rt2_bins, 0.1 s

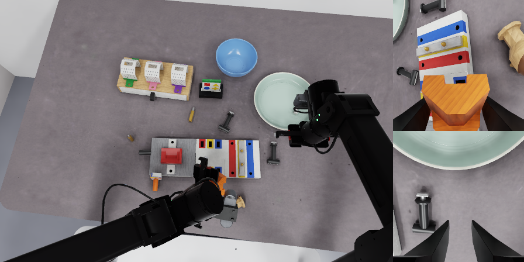R 360 -263 72, 0 1 -100, 7 -100 -1, 24. L 227 -32 104, 48 -42 -77, -84 2 -54, 50. Camera 144 5 763, 31 3 -95, 9 -100 0

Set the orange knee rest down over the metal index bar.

0 128 128 128 128 128 128 193 131 124 129 138 126 119 237
